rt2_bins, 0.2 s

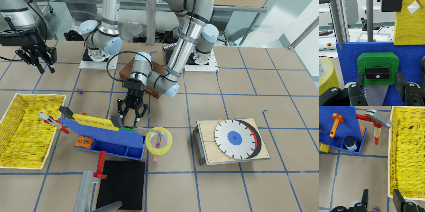R 420 -427 314, 34 3 -94, 9 -100 0, 39. L 614 -82 215, 94 -17 -30, -18 -98 0, 47. Camera 860 13 813, -48 5 -87, 1 100 5

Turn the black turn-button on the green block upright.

0 128 128 128 128 128 128 142 130 128 128 128 128 128 116
